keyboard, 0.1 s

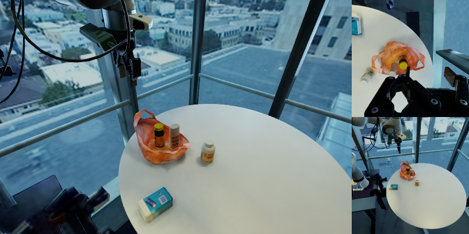R -166 221 573, -7 99 12, -65 -14 75, 73. Camera 546, 0 55 84, 100 0 0

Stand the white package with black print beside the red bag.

> d9 f10 w1 x4
